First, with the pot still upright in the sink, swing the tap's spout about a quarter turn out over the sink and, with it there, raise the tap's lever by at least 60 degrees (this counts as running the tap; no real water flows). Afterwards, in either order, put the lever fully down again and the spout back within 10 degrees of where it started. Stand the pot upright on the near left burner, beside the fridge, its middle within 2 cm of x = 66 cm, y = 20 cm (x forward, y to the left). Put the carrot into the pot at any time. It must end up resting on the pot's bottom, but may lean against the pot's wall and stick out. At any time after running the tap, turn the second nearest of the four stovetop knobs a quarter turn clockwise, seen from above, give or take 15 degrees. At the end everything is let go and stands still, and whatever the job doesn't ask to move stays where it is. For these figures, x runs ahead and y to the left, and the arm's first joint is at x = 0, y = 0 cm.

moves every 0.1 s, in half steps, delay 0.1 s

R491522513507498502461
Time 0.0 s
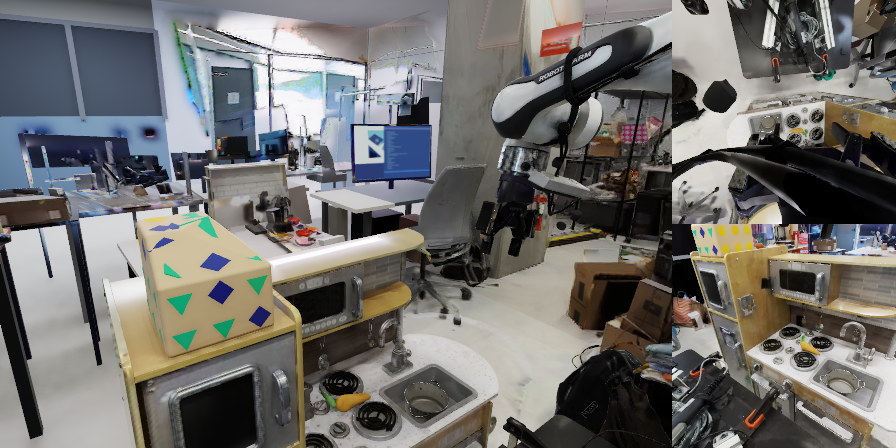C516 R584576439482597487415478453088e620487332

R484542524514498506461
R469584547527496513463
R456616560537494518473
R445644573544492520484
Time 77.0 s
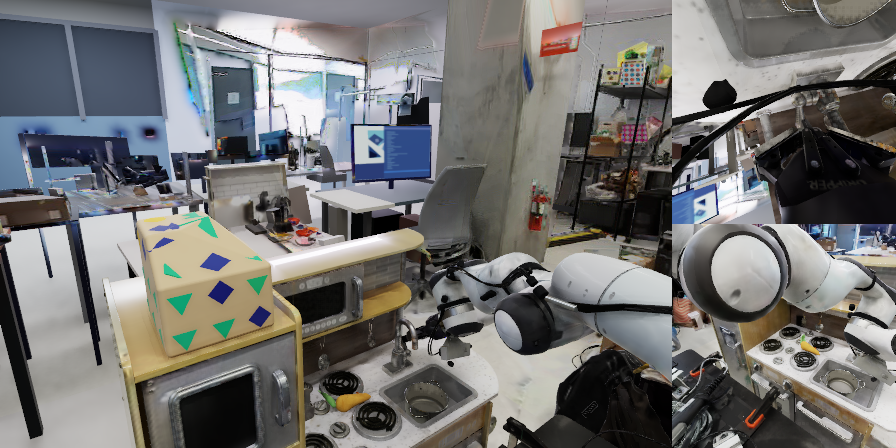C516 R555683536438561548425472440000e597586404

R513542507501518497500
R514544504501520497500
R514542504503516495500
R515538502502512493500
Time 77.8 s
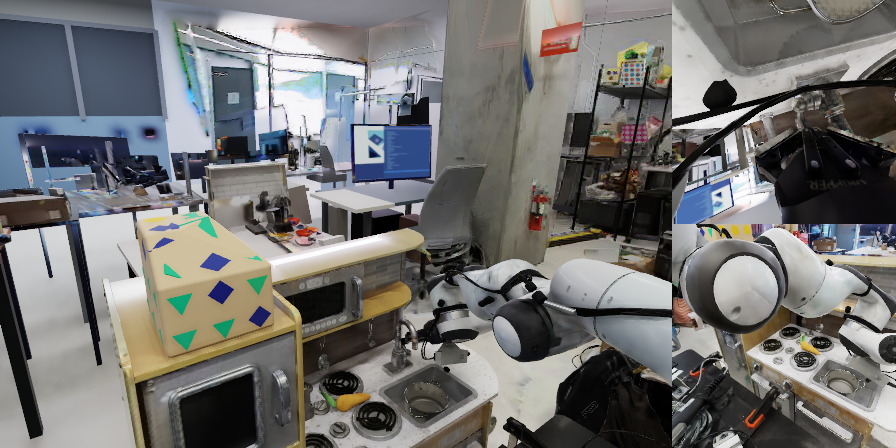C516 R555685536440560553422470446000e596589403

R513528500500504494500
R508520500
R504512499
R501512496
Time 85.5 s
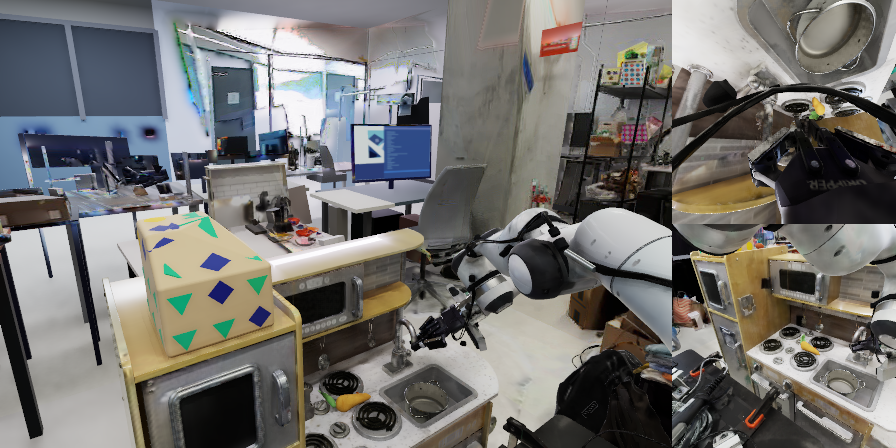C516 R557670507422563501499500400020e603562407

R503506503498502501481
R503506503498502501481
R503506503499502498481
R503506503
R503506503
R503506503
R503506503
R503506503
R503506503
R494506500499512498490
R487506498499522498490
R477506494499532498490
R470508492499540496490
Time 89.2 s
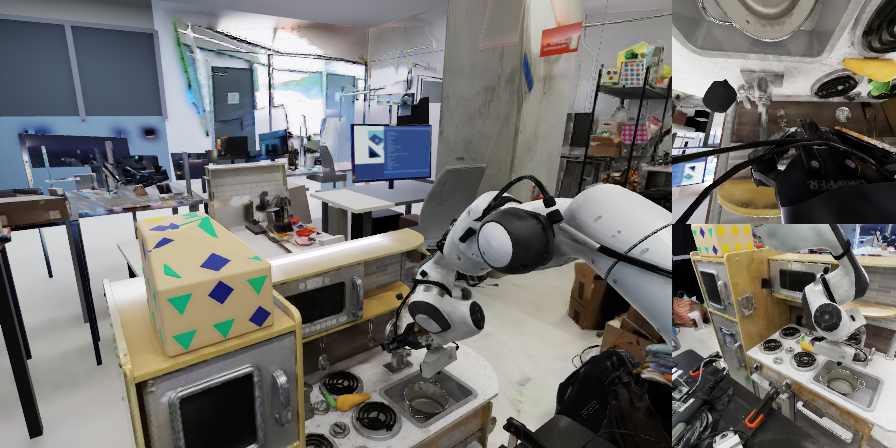C516 R537671509448562558424498435020e584549399

R507504496
R507504496
R507504496
R507504496
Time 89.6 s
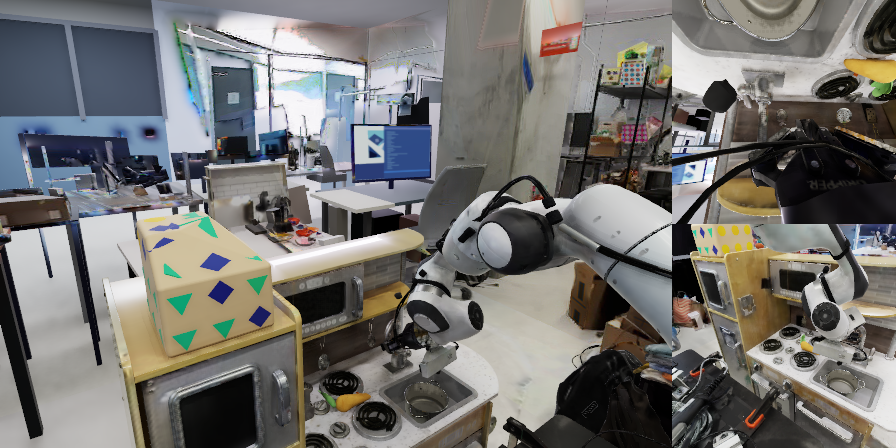C516 R537671509449562559424500435020e583549399

R507504496
R507504496
R499504503
R492504507499498498490
R492504507
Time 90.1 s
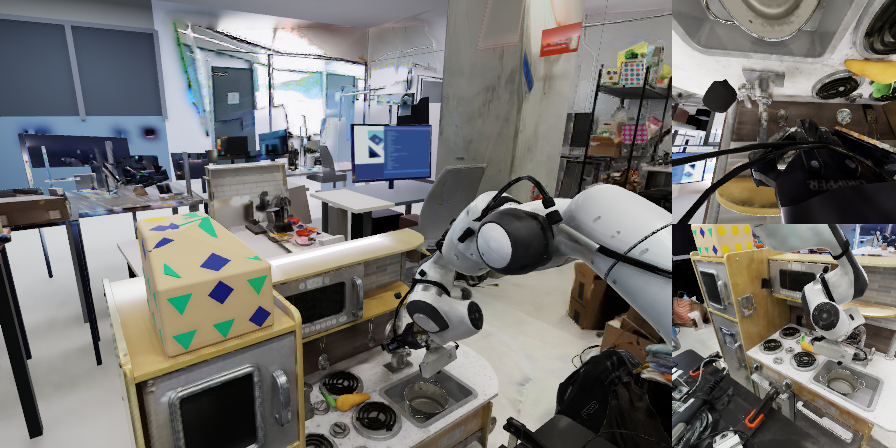C516 R537671509449563559424500435020e583549399

R486504510
R481504514
R478504517
R475504520
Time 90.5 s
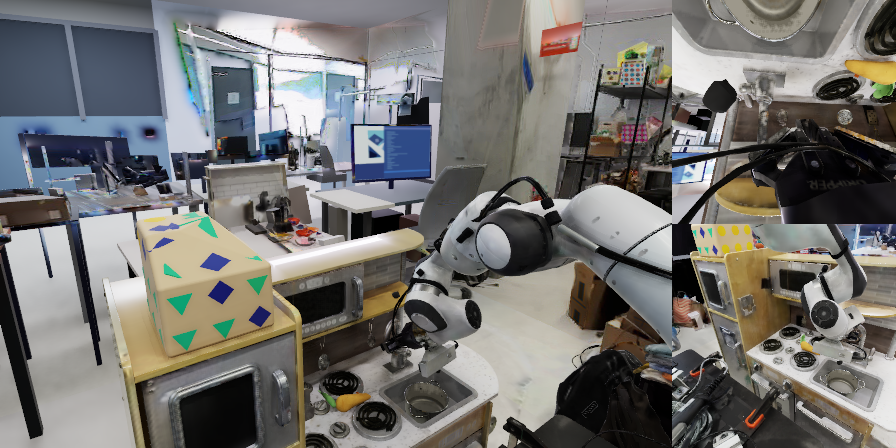C516 R537671509451564559424502435020e582549398

R472504523499496504490
R472504523500496506490
R474504523500496506490
R477504520500496506490
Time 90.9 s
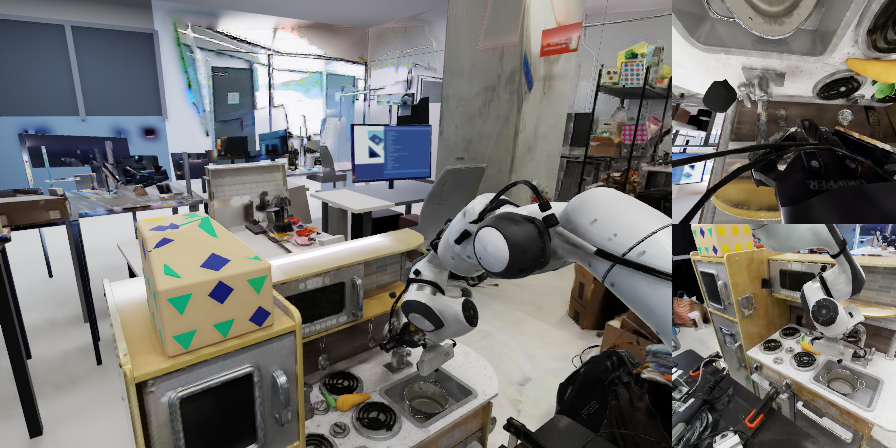C516 R536671510451564559424502435020e582551398

R480504517499496504490
R482504516499496504490
R484504515499496504490
R484504515
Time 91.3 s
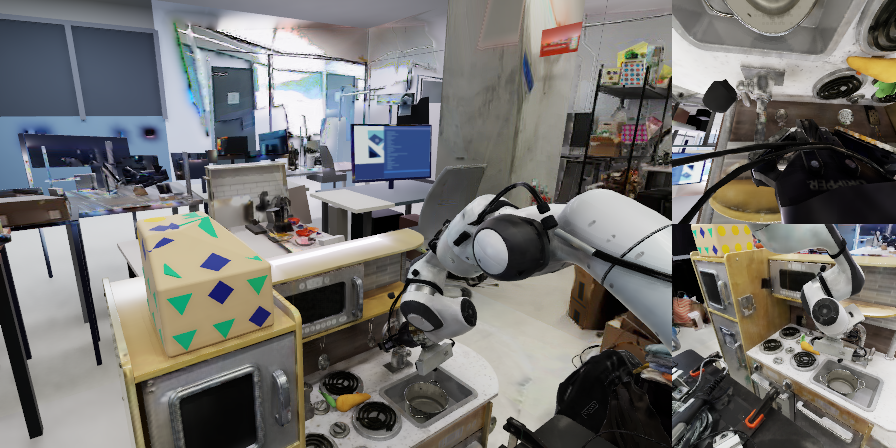C516 R535671511451564559424502435020e582551398

R483504514
R483504514
R485504513
R485504513
R485504513
R485504513
R485504513
R487504512
R487504512
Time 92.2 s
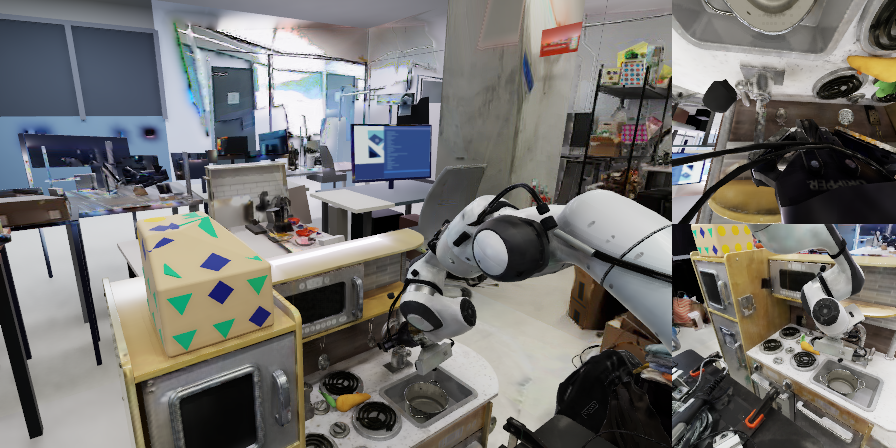C516 R535671511450564559425502434020e581552398

R487504512
R487504512
R487504512
R487504512
R487504512
R487504512
R487504512
R487504512
R490504509499498504529
R494504506499498504529
R494504506499498504529
R489500504500498506520
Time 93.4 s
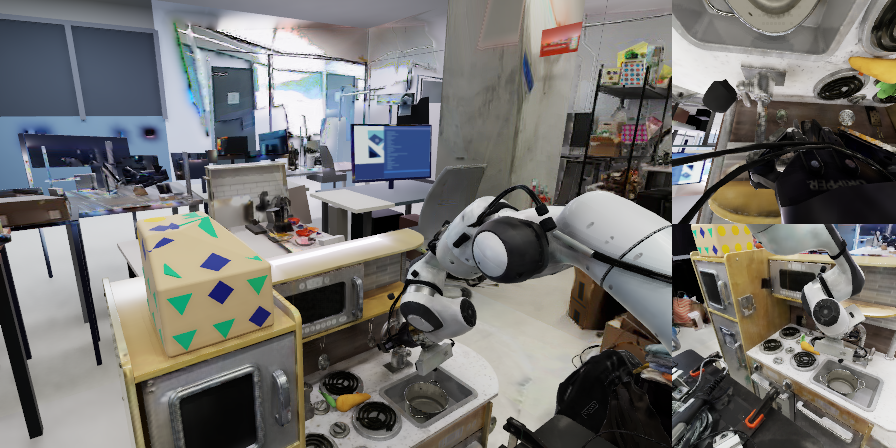C516 R536672511451564559424502435033e581552399

R495476491500492506511
R504454480500488508500
R517436459501478504500
R526420435501470502500
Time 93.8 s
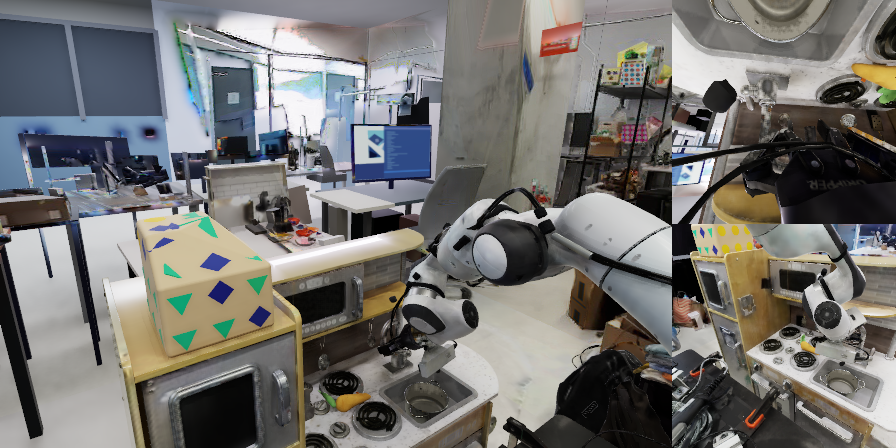C516 R538674511451565558425504434049e582552399

R513424414501460489500
R493434397500454479500
R473448385501450468500
R458462377501446462500
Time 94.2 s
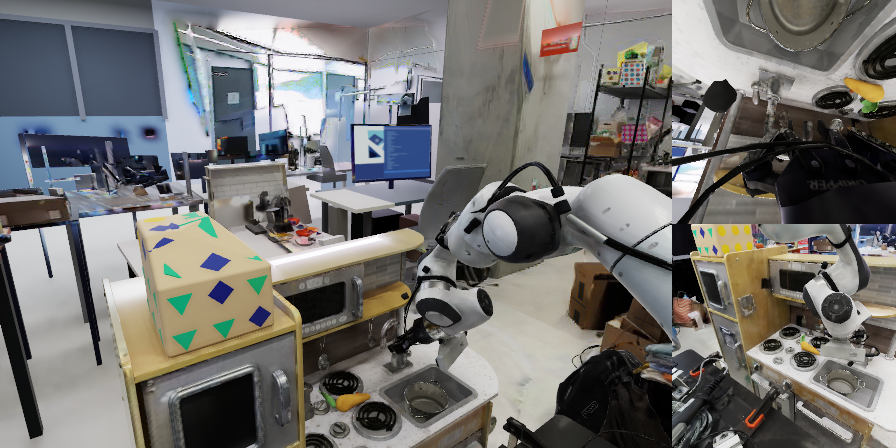C516 R543668506450569552437513423049e584543397

R453476376501446456500
R454482380500446454500
R451492390501448456500
R447500397502450458500
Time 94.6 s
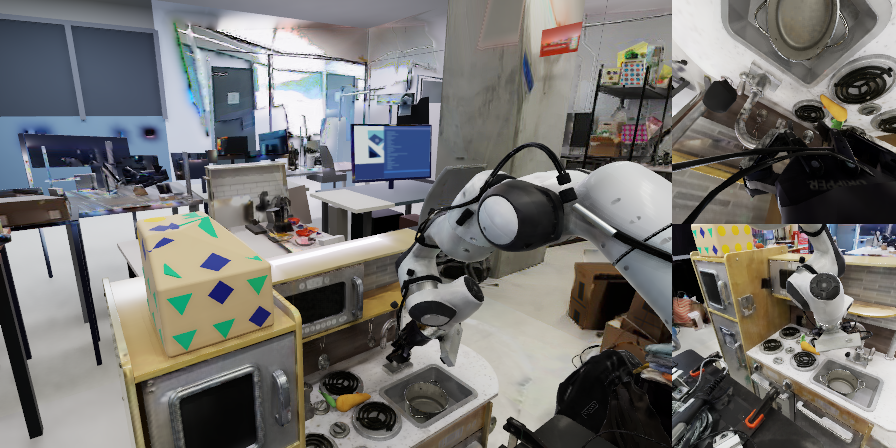C516 R538668491458581541467529410049e577537391

R440512408502454458500e438482448
R434524414500456458500
R425536421500458458500
R420550424500458458500
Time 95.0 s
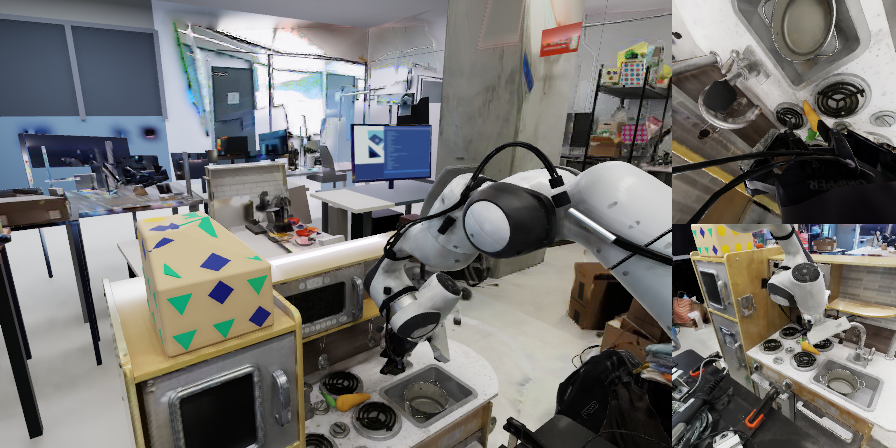C516 R531670483468587537494537407049e569537385

R419560427499460456500
R422566432499462456500
R434558443499470463500
R443552453497476471500
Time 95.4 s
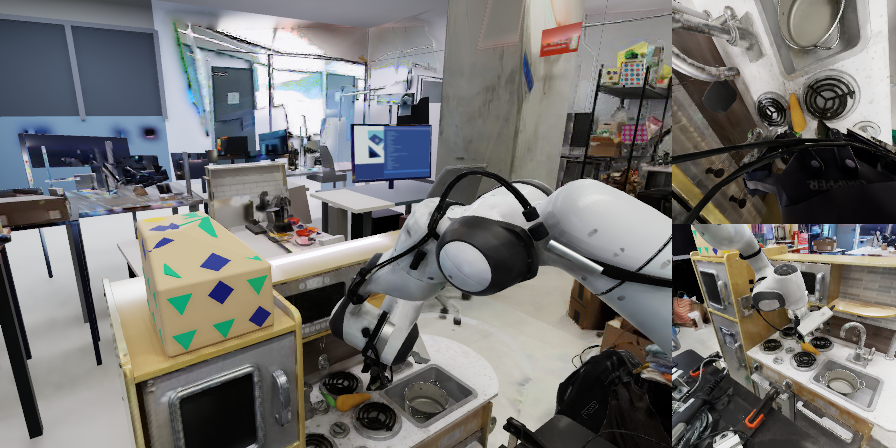C516 R520677475481592535523539411049e556543376

R465538467493486483500
R485526479489496493500
R498518488487502498500
R503512489486504502500
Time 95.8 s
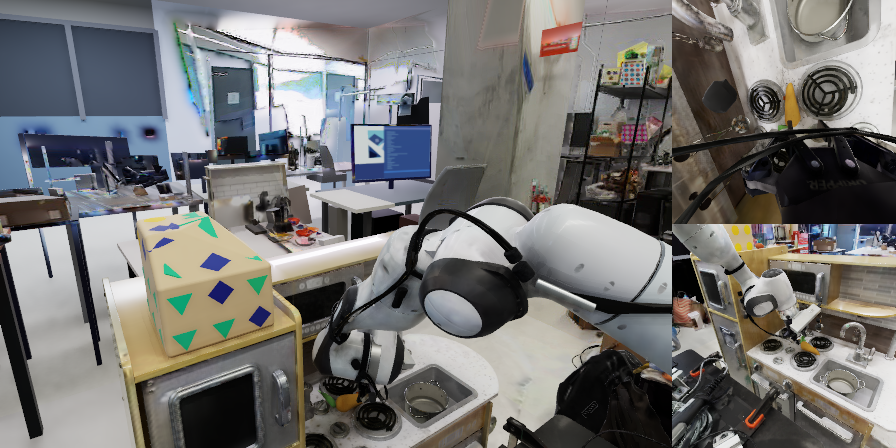C516 R514682471488592537536539415049e549549369

R500510485486504502500
R495512478486504502500
R493510479489504504500
R495506485490504503500
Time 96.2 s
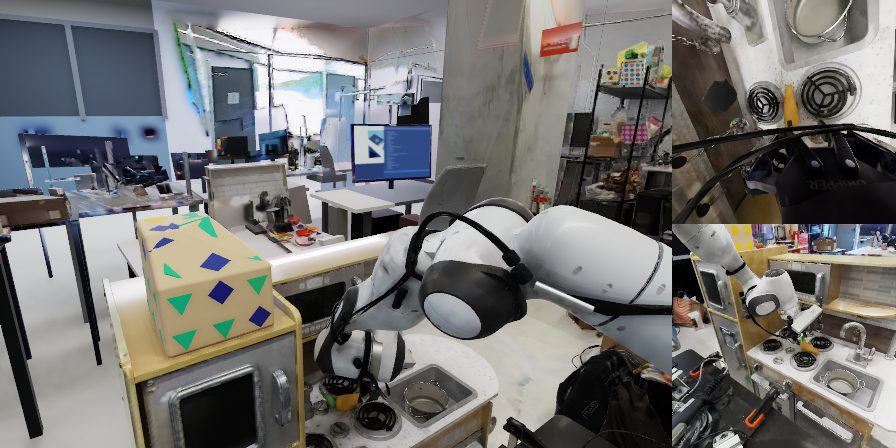C516 R515682471488593534535536414049e549550369

R499502490494502502500
R498498494
R499496496
R497496497
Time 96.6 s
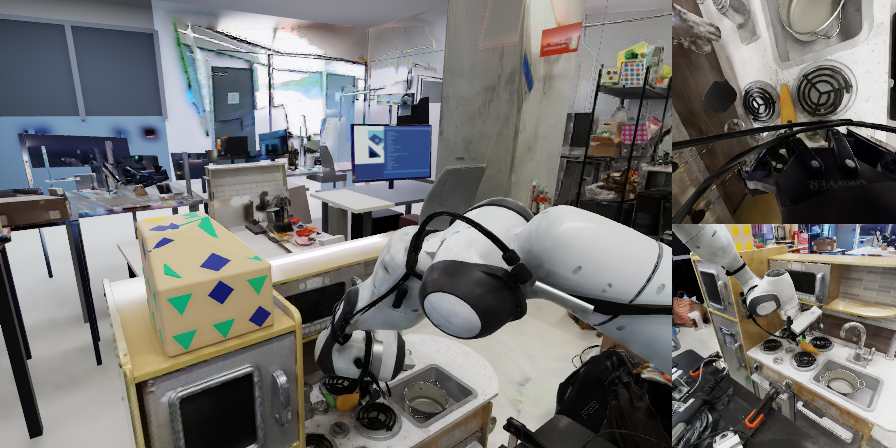C516 R515683470489594532534534412049e549550369

R497496497
R497496497
R499496498
hold
